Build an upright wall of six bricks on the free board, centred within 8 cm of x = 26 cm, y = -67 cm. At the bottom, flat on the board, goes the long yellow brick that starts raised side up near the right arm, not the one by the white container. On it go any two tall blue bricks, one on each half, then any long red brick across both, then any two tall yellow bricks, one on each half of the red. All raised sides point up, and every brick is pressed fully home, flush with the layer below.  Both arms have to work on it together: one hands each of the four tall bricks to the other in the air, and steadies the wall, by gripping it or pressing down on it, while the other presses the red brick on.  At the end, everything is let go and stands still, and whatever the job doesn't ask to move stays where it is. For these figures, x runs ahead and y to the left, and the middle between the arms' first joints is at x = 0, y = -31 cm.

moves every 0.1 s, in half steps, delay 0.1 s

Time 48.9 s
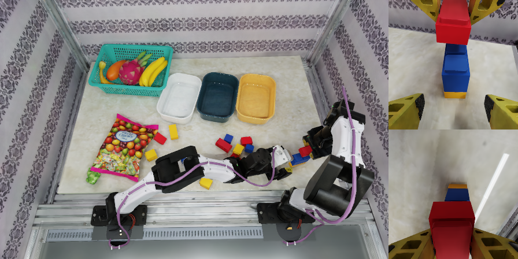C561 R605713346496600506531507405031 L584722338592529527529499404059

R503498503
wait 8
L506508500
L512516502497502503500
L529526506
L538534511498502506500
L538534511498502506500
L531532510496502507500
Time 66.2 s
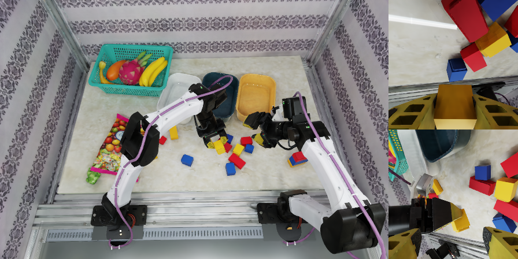C561 R543690356437569536558573463061 L519710348540585467588474539031

R466510513508494509500 L548448554434410488490
R471510509505494507500 L544450553438420487490
R475508508505496507500 L539454541452440485490
R482508506503496505500 L532458533462456486490
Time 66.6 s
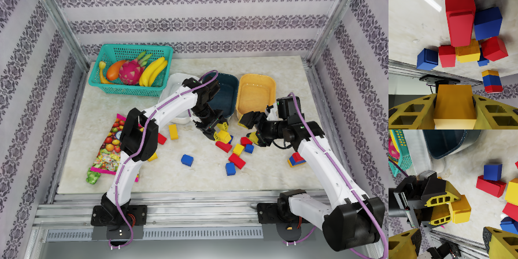C561 R539691357434566536557575466061 L523707356555576466561492579031

R485508503505498504500 L526464519475472486490
R486508501505498504500 L522468511483484486490
R486506501505498504500 L519470508490490487490
R489504501 L516472506493494486490
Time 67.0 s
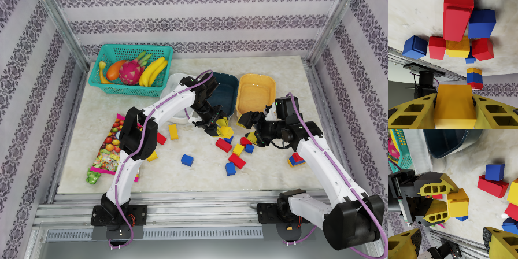C561 R538692357434566535557575466061 L524706358560572466548501588031

R490502502505498504500 L515474504495496488490
R490504502505498504500 L513474503496498486490
R492502501 L512476502498500487490
R493498502 L509480502498500490490
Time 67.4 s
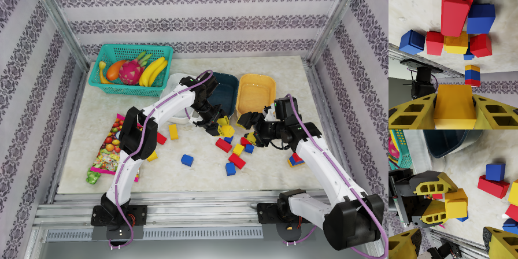C561 R537693357433565535556576467061 L526705359563570466546502589031

R496494502 L506484502500500494490
R499494502 L503488503
L503492503
L502496501
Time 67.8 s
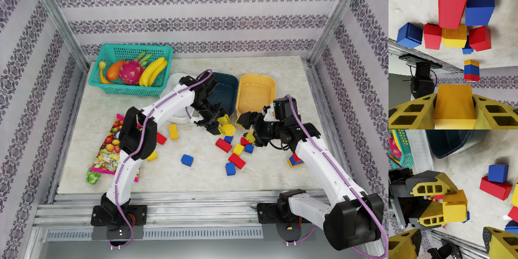C561 R537692358433564536556576468061 L526703359565568465546502589031

hold
hold
hold
hold
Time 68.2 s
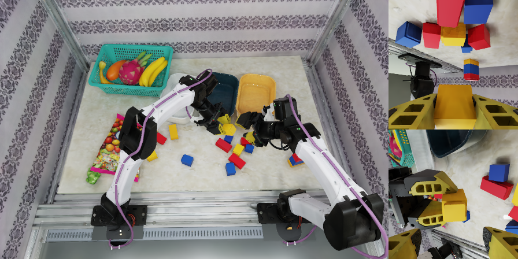C561 R537692358432564536555577468062 L527703359565568465546501589031

hold
R496500507504500501500
R494502516509500502500
R485516524510500503500
R477528530509500505500
R470538532
R469542534502502501500
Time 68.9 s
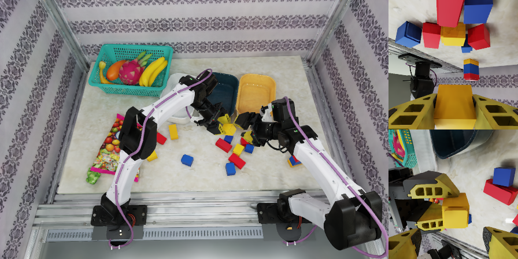C561 R535695359430561537554579471062 L527703359565568465546501589031

R471534531501502498500
R477530527500504497500
R486522525501504496500
R494522519500504494500
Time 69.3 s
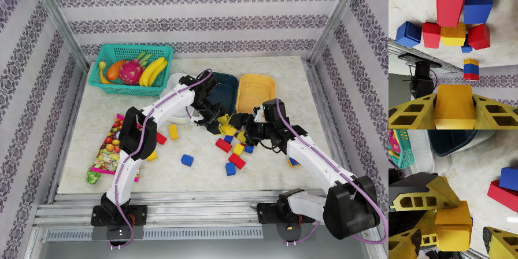C561 R529699362429561535553580472062 L527703359565568465546501589031

R500518516500506494500
R501516514500506494500
R502516513500506494460
R504516511500504494460
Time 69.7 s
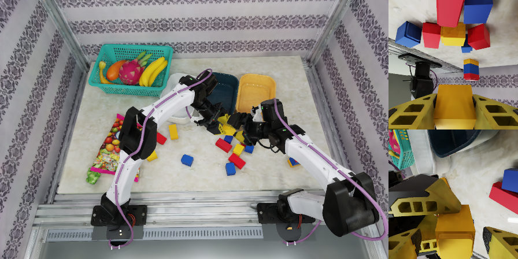C561 R529699362429560535553580472053 L527703359565568465546501589031

R504518511500504494460
R501512511501502496470
R502512510501504496470
R502510507498504496470
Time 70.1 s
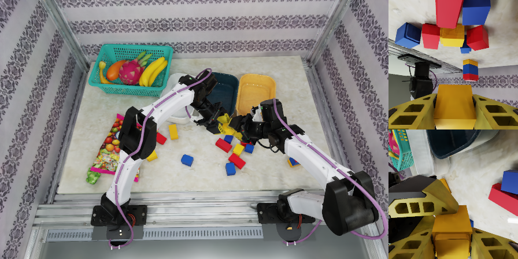C561 R529700363429561536553580472031 L526703360565568466546501589031

R505510504 L500500497500500500516
R505510504 L500500497498500499516
R506510502 L501500496498502499515
L501500496
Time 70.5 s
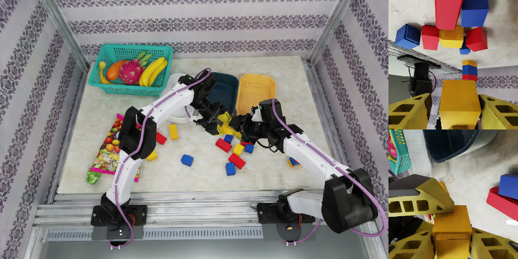C561 R529702364432563537555578470031 L526703360565568466546501589046

R500496494 L501500496
R500496494 L501500496
R512498479494498498490 L487494497503506500500
R527500465487500494490 L471490497504510501500
R563494451479512485490 L445486500521524503500
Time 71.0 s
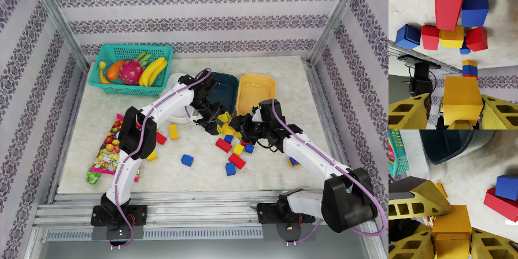C561 R530703363433565536556576467031 L525703359564568466547500588046

R593484443478522476490 L422484505537536503500
R629474447476540466490 L396492511559552505500
R648468450475550458490 L379498510576564507500
R662474451468556452490 L369500494583580510500
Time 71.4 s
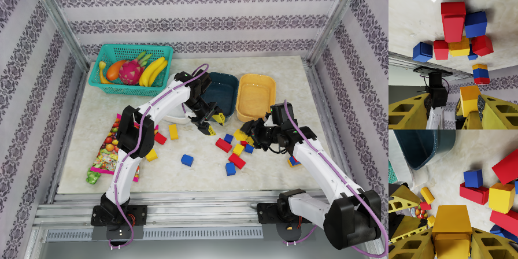C561 R547700357448575540557566450031 L515704361558575468563484576046

R667484445460556448490 L362504477585592514500
R671490441456556447490 L361514472578602519500
R671490438452554449490 L359524475573606522500
R659498443449550454490 L358528479565610526500
